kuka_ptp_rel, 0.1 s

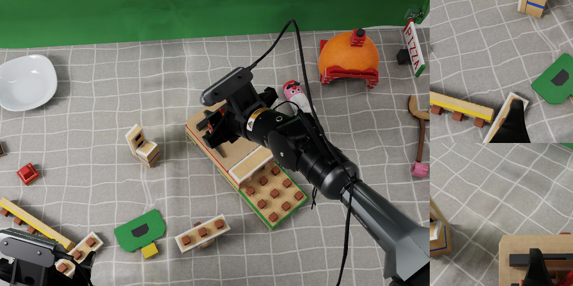R joints 30 117 -93 11 23 -14, 486 4 134, 59 42 -69, 58 -81 0, 42. L joints 2 48 -33 -25 39 36, 242 249 169, 65 -24 -72, -34 -94 0, 57. Camera 94 41 929, 38 -3 -92, -7 -100 0

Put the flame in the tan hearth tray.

R: PTP_REL {A1 -0.01, A2 0.08, A3 0.32, A4 0.17, A5 -0.35, A6 -0.19}
R: GRIP(28.2)
L: GRIP(57.6)
